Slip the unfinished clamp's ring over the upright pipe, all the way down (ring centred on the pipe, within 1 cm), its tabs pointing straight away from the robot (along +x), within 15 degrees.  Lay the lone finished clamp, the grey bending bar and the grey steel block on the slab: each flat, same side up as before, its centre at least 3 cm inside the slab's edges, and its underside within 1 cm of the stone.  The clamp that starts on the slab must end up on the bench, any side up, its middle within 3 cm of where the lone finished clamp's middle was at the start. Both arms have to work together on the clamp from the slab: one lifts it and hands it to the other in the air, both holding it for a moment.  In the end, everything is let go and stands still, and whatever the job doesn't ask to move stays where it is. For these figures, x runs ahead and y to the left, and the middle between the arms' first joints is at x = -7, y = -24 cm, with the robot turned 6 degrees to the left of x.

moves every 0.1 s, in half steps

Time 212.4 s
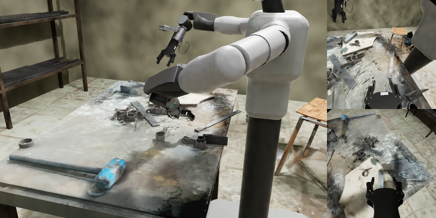C521 R498597667454575453429500570070e602549667 L523622545538566565586500449052e534543438

L614496574503530499490
L614500574504530498493
L610504569504528498494
L604506563501528498500e461540556
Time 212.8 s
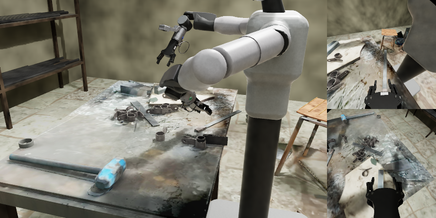C521 R498597667454575453429500570070e602549667 L544622559550565557575500434043e527546447

L578506545501520498500e472536544
L554500534502512497500
L523500516500506500500
L509498508
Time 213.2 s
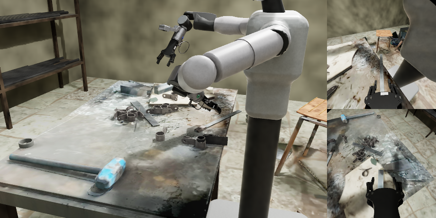C521 R498597667454575453429500570070e602549667 L553623564556564553569500428042e523551453

hold
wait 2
L502508504
L503518506
L511536509
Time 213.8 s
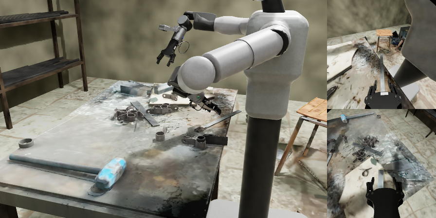C521 R498597667454575453429500570070e602549667 L554625565555564554569501428042e522552454

L515548514
L519548511
L516542509
L510532506
